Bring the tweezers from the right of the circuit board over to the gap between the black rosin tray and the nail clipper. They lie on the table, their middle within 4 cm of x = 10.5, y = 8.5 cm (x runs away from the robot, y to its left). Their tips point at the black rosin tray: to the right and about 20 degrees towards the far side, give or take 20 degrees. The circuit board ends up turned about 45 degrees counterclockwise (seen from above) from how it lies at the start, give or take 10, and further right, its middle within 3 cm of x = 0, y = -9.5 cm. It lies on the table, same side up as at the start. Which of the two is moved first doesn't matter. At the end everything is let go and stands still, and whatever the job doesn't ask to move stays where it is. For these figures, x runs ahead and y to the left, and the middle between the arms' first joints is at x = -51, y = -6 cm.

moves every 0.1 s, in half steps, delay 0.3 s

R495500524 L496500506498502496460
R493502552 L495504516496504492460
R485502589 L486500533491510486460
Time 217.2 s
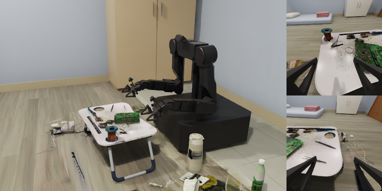C520 R461680747413537469465496593099e570676799 L500679635412535466465502594099e617677668

R486506611 L477496549487514483471
R491514601506502498500 L464484566481520479487
R493514585506502498500 L458484582478526471500
R497518548504502496500 L453484595476532469500
R502520528504504496500 L451484599474536467500
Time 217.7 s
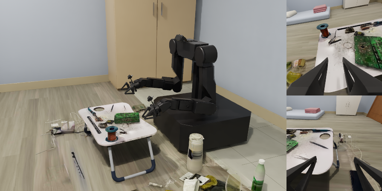C520 R458678760412535467464498593099e569674807 L499682641417545467471514595037e614677666

R505518512 L449488603476540465500
R506518508 L447492601478540467500
R507518510 L449504599480542467500
R507518510 L451516603482544463500
R504514508 L453520601484546465500
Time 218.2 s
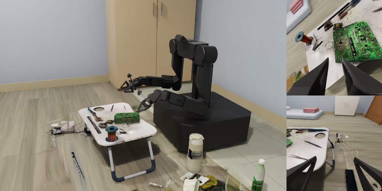C520 R456677767412535468464496593099e569672813 L489681664428566478508538592036e597675662

R500508506 L451518601486546467500
R500502504 L455524597488548467500
L453526599490550466500
L455530595490548468500
L457532596492550470500
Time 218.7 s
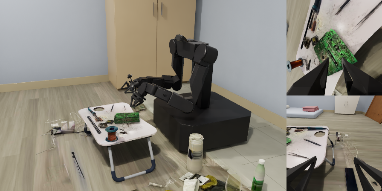C520 R457680768413537468465497593099e570671813 L479683689445583493554542573036e572669661

L465534588494548470500e394424512
L466532578496544472500e394414510
L469530548491536480500
L478528543497528482500
L494526530497520486500
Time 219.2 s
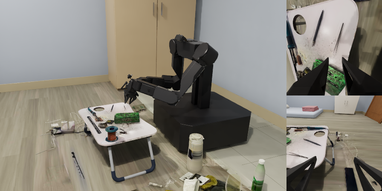C520 R457680768413537468465497594099e570671813 L468687714467594511589527538036e547656666

L495520514495510490500
L498512502498504494500e480474497
L500508498e488482495
L497504490494502500500
L499506490
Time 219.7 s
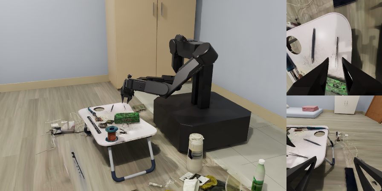C520 R457680768413537468465497594099e570671813 L464690724479596516596518520036e534643670

L500506492
L500504492
L500504492
L500502494
L498500494
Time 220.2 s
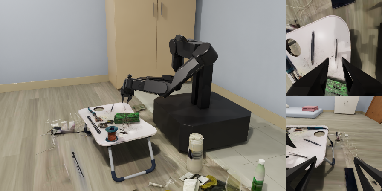C520 R457680768413537468465497594099e570671813 L464691725479597516597518518036e532642670

L498500494
L498500496
hold
hold
hold
L502514494
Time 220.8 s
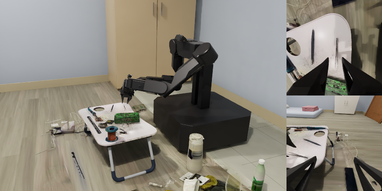C520 R457680768413537468465497594099e570671813 L464691724479597515597518518036e532641669

L501524490
L505532488
L506532494
L506524500
L506520504e496492494
L506520504e494490494
L504518498
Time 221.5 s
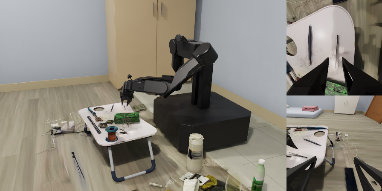C520 R457680768413537468465497594099e570671813 L464695722479597514597518518036e532641668

L500516498
L500516500
L502510502
L504510502
L504510502
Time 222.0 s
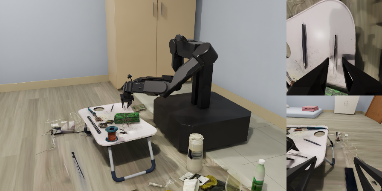C520 R457680768413537468465497594099e570671813 L464699722479597515597518518036e532640668

L504510502
L504510502
L504510502
L504510502
L504510502
L504510502
L502512502498498498464
L500514500498498498464
L502512502500500498479
L503504510504500500493e498498502
L508506504500500498493
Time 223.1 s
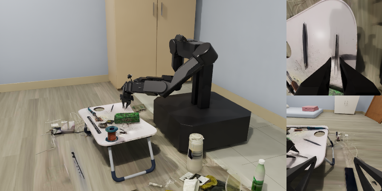C520 R457680768413537468465497594099e570671813 L464700722479597514597518518015e531640668

L508504508500502498493
L506486504
L506468506
L503452510
L499442516506502504493
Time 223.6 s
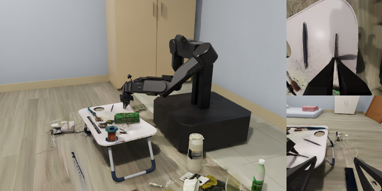C520 R457680768413537468465497594099e570671813 L463700721479597513597518519008e531639668

L497458518506502504493
L495476516506502506493
L499488512
L501488512e496492496
L501490512e496492496
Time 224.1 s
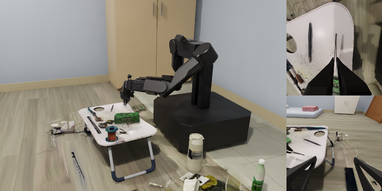C520 R457680768413537468465497594099e570671813 L464693721480597512597517520008e531639666

L498490508
L499490510
L501494510
L500496508
hold
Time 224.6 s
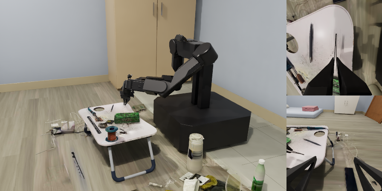C520 R457680768413537468465497594099e570671813 L464692721479597513596518520008e531638665

hold
hold
hold
hold
hold
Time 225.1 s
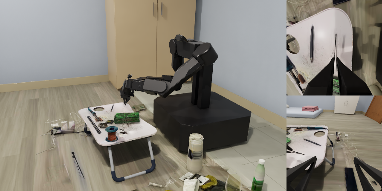C520 R457680768413537468465497594099e570671813 L464692722479597514597518519008e531638665

L500500496498506500493
L499498490496510500493
L496494472490516501493
L496496456486524501493
L492496432480534501493
L492496418476542501493
L491494404474548499493
L493490400472556498493e464392468
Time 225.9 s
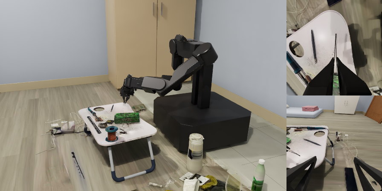C520 R457680768413537468465497594099e570671813 L464689720480597514598520499008e528632663

L488490394470558498493e465376476
L488486390466562502493
L499490406470564498493
L505498414472566494493
L503502410472566492493
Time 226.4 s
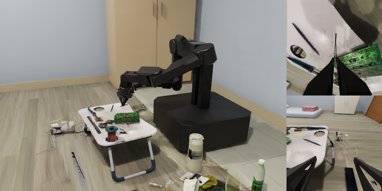C520 R457680768413537468465497594099e570671813 L462686700485599504583515446008e520609657

L501504404472564492493
L503508402473562489493
L505512404475562487493e509490473
L503514404477562485493e512506465
L507524411485556483493
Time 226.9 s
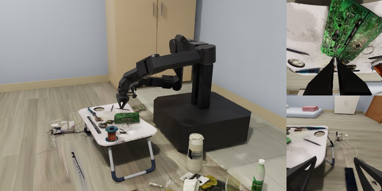C520 R457680768413537468465497594099e570671813 L461685680488599491535496407008e517589658

L499528406479558485493
L490520396477554485493
L489518398481546485493e510536471
L493528408487538485493
L500536432491528486493
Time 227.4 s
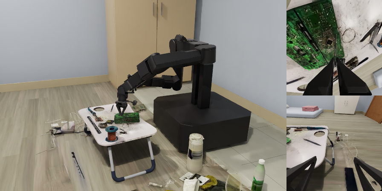C520 R457680768413537468465497594099e570671813 L461688661492597479470478407008e519588653

L499528440487524491493
L498520458494514494493e507534488
L500518470496504496493e509534483
L505520490
L505518488
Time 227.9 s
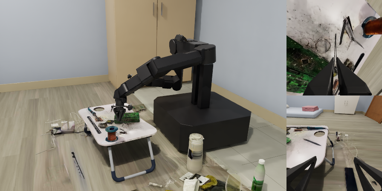C520 R457680768413537468465497594099e570671813 L459690644495595470436473428008e520593650

L505514488
L505514490
L508516492
L508516492
L506512492
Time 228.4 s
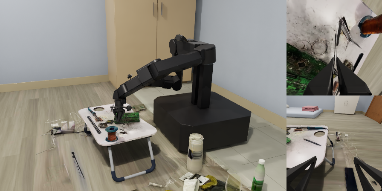C520 R457680768413537468465497594099e570671813 L459691643495595469435474429008e521596649

L504506494
L500500496
hold
hold
hold
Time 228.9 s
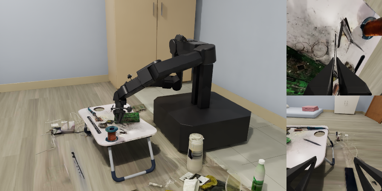C520 R457680768413537468465497594099e570671813 L460693642496595470435474428008e521597649

L502506496
L504514494
L504520494
L506522496e511530485
L502518500e513532481
L503518512510496501493
L500512500
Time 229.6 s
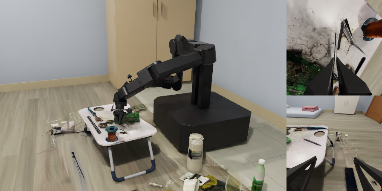C520 R457680768413537468465497594099e570671813 L460695640496594468435473429008e521599649

L498510496
L498508496
L500508502e506518494
L500502506e506514492
L501506516506498500514
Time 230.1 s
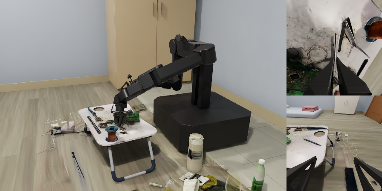C520 R457680768413537468465497594099e570671813 L460698640495595470436474428008e523603647

L502502504502500498510
L502502502500500500508
hold
L502500506
L502500504
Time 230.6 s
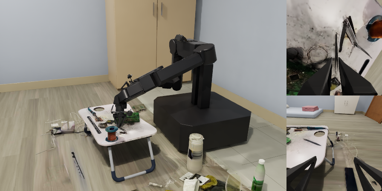C520 R457680768413537468465497594099e570671813 L460699641495595470436474428017e523605646

L500500506
hold
hold
hold
hold
hold
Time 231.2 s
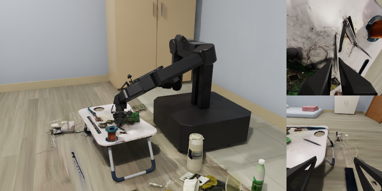C520 R457680768413537468465497594099e570671813 L460699641495595470436474428017e523605646

hold
L500494500
L500488502
L498472502
L496458504
L488456509506492506500
L483464517513484509500
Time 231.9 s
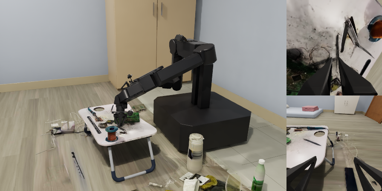C520 R457680768413537468465497594099e570671813 L462699641497595469435475429017e524605645

L488472531521470511524e514500471
L492472540531456512524e520506465
L495480552539448512540
L505494552534450506535
L505504560536450502540
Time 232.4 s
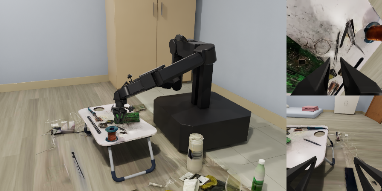C520 R457680768413537468465497594099e570671813 L460691645495597477450478416033e526602640

L501504558538448500532
L499508552536448498520
L499512552534452496507
L498512542526466495500
L496510534516480497500
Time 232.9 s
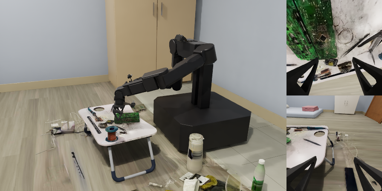C520 R457680768413537468465497594099e570671813 L459688656495600506499506400096e530606635

L493506520508488500500
L498506508504494498500
L500506502
L498506502
L498506502
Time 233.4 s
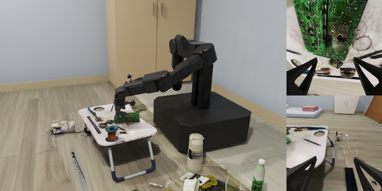C520 R457680768413537468465497594099e570671813 L459689662494598519520520404099e530610636

L498506504
L500504504
L500504502
hold
hold
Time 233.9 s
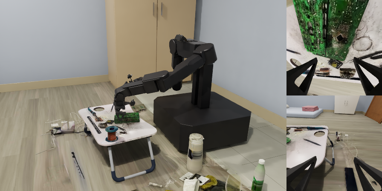C520 R457680768413537468465497594099e570671813 L459690662495598519521520404099e530611636

hold
hold
L504508508
L507514514
L509522516
L505520514
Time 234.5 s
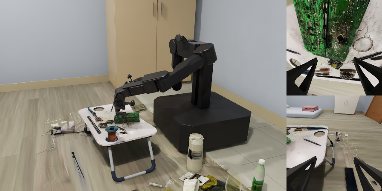C520 R457680768413537468465497594099e570671813 L459690662495598520522520405099e530611637

L502512508
L500510500
L500512494
L500516496
L500518498
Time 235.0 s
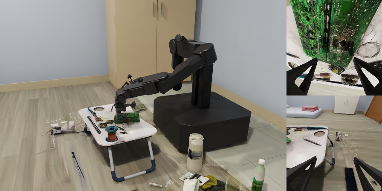C520 R457680768413537468465497594099e570671813 L460694665495598520523521405099e530614638

L500516496
L500510494
L500504494
L500502496
L500502496
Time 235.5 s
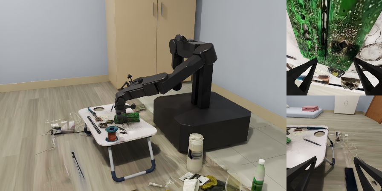C520 R457680768413537468465497594099e570671813 L460697665495598521523521405099e530615639

L500502496
L500502496
L500502496
L500502496
L500494502
L500486506
L501486514
L501486522500506504500
L509488526
L520490533
L530492532
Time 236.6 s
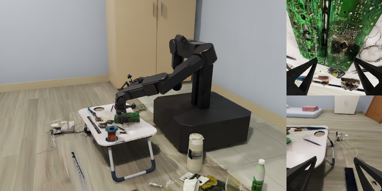C520 R457680768413537468465497594099e570671813 L460697666496598520524521405099e530615639

L536498528
L537498526
L538496528
L538496528
L538496528
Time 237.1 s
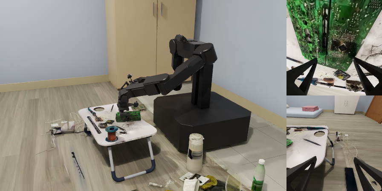C520 R457680768413537468465497594099e570671813 L465696673495598519523520405099e532616637

L537496526
L538496528
L533496526
L531496524
L525494519
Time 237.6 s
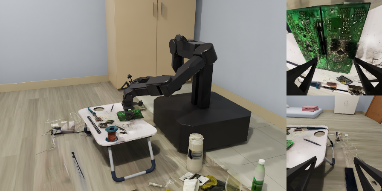C520 R457680768413537468465497594099e570671813 L473696678495598519523520405099e535618634

L517494511
L512496507
L514496507
L517496511
L519496513
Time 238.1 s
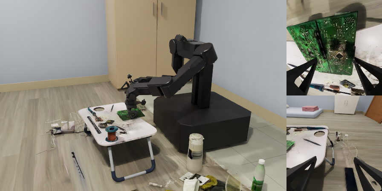C520 R457680768413537468465497594099e570671813 L477696682495598520522521405099e536620632

L517496513
L514496507
L510496503
L506498500
L506498498
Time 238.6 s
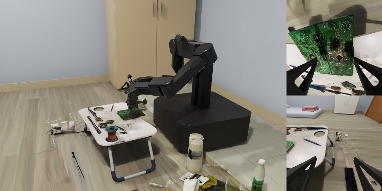C520 R457680768413537468465497594099e570671813 L480696685495598520522521405099e537620632

L506498498
L506496498
L504498498
hold
hold
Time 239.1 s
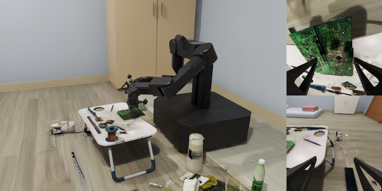C520 R457680768413537468465497594099e570671813 L480696685495598520522521405099e537621632

hold
L506494496500492500500
L514490491500484500500
L526488497502470500500
L532490504504460500500
L543494520506458502500
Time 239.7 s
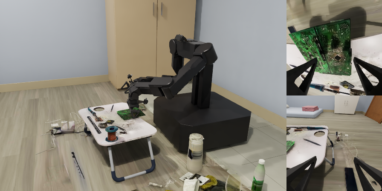C520 R457680768413537468465497594099e570671813 L481695684494598520526521406099e539622631

L547496523506454504500
L548500531508454502500
L544502538508454502500
L526502545508456506500
L519504547510458505500
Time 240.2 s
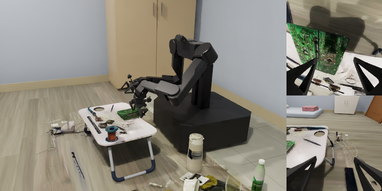C520 R457680768413537468465497594099e570671813 L491695681485598514563520425099e548635630

L490498497494458508500
L489504491500462502500
L502522500502482494500
L505516510504496494500e496504506
L494504504
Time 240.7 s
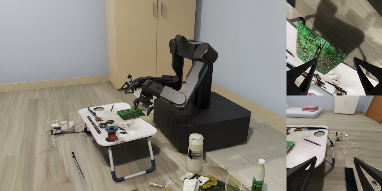C520 R457680768413537468465497594099e570671813 L497695687476596510584526452099e558648634

L496504498
L492500498
L492500498
L492500496
L492496498
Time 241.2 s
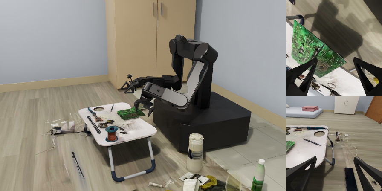C520 R457680768413537468465497594099e570671813 L498697688478597512586525456099e560651636

L494496500
L496498500
hold
hold
L492500506
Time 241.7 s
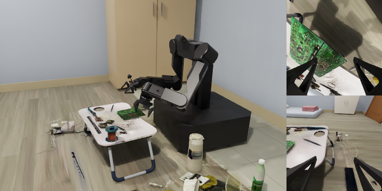C520 R457680768413537468465497594099e570671813 L498697687478597511587525457099e559651636

L484500509
L480500509e470470494
L478500507e465464488
L482504497494496500500
L488506501496488498500
L491506523502484496500
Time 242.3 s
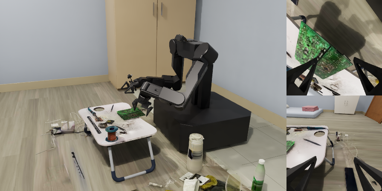C520 R457680768413537468465497594099e570671813 L494697692478597513586526457099e556649637

L490510539506484498500e485502521
L494520536506482494500e483492511
L488518507494486496500
L482502503500486498500
L487496517502490500500
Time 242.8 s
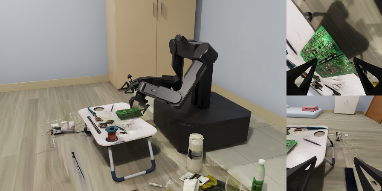C520 R457680768413537468465497594099e570671813 L489696696476596510591526467099e551648641

L487500515502490500500e482484501
L491504513502490498500e484482497
L492502496494494500500
L492504502500492498500
L493504512502492498500
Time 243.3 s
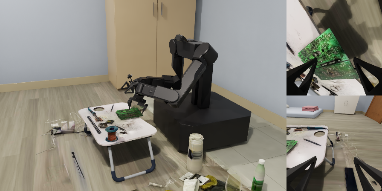C520 R457680768413537468465497594099e570671813 L486697699476597507594525476099e548647644

L491502515502490500500
L494500508504494500500
L502504504e498498498
L504506502
L504504496
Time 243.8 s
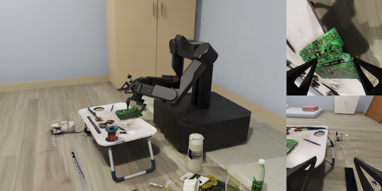C520 R457680768413537468465497594099e570671813 L483697700475597503595525482099e545646646

L502502494
L502502494
hold
L510498497500502500500
L520496497500506500500
L531494480498516500500
L543494472500524500500
